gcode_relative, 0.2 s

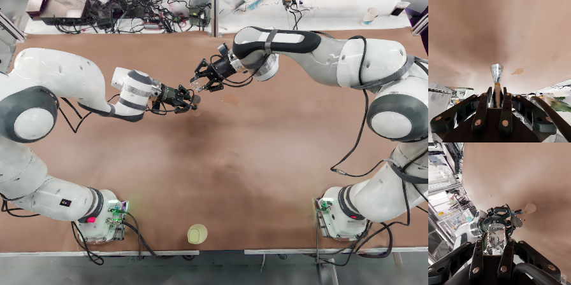R 445 91 273, -17 82 -55, -40 -57 -72, 44. L 432 113 143, -2 -80 -59, 100 -3 1, 29. Camera -84 22 1047, 34 0 -94, -1 -100 0

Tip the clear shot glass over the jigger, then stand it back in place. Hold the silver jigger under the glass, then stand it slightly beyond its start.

T1 G91 G1 X0.4 Y0.1 Z-0.2 A1.4 B-14.3 C9.7 S4.3
T2 G91 G1 X0.0 Y0.0 Z0.0 A-0.3 B0.2 C0.1 S0.0
